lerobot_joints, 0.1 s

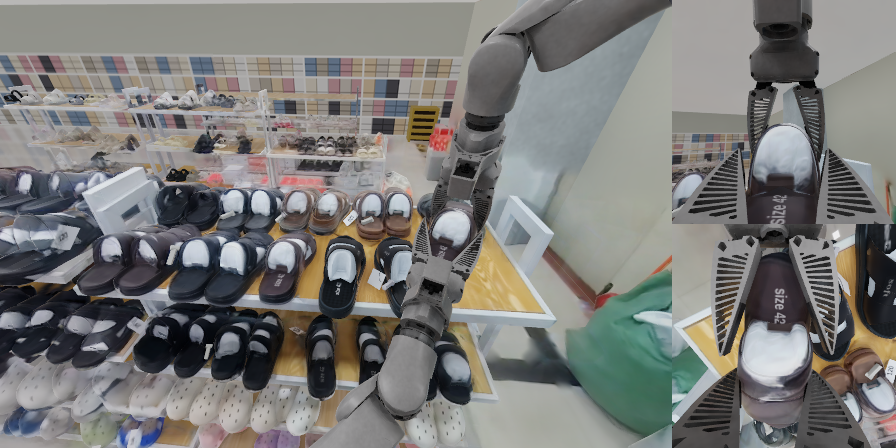R joints 76 -32 -154 -103 16 14 56, 429 -251 184, 26 -15 -95, 52 86 1, 88. L joints 73 1 51 -95 8 -13 23, 387 -225 181, 85 -45 27, -47 -88 -1, 105. Base. Camera -100 26 515, 84 0 -55, 0 -100 0
{"right_j1.pos": 76.3, "right_j2.pos": -32.4, "right_j3.pos": -153.5, "right_j4.pos": -102.8, "right_j5.pos": 15.9, "right_j6.pos": 13.8, "right_j7.pos": 55.7, "right_grip.pos": 73, "left_j1.pos": 73.2, "left_j2.pos": 1.3, "left_j3.pos": 51.1, "left_j4.pos": -95.0, "left_j5.pos": 8.3, "left_j6.pos": -12.5, "left_j7.pos": 23.5, "left_grip.pos": 87, "forward.pos": 0.0, "left.pos": 0.0, "turn_left.pos": 0.0}

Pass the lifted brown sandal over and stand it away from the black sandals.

{"right_j1.pos": 76.3, "right_j2.pos": -32.4, "right_j3.pos": -153.5, "right_j4.pos": -102.8, "right_j5.pos": 15.9, "right_j6.pos": 13.8, "right_j7.pos": 55.6, "right_grip.pos": 40, "left_j1.pos": 74.1, "left_j2.pos": 2.1, "left_j3.pos": 51.1, "left_j4.pos": -96.8, "left_j5.pos": 8.7, "left_j6.pos": -12.0, "left_j7.pos": 23.5, "left_grip.pos": 88, "forward.pos": 0.0, "left.pos": -0.1, "turn_left.pos": 0.0}
